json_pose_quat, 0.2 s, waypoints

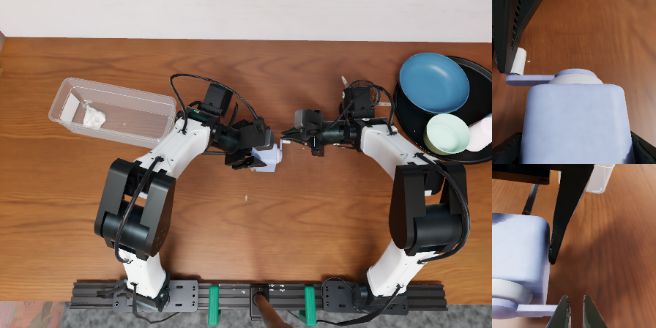R 380 -63 115, 12 90 -42, 99 -7 12, 7. L 336 -2 104, -6 -76 -65, -100 6 2, 57. Camera 32 43 895, 33 0 -94, 1 -100 1
{"right": {"position": [0.380, -0.063, 0.115], "rotation": [0.328, -0.593, -0.598, -0.429], "gripper": 0.007}, "left": {"position": [0.336, -0.002, 0.104], "rotation": [0.311, 0.623, -0.660, 0.282], "gripper": 0.057}}

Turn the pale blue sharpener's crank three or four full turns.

{"right": {"position": [0.383, -0.069, 0.115], "rotation": [0.332, -0.599, -0.589, -0.430]}, "left": {"position": [0.336, -0.001, 0.103], "gripper": 0.016}}
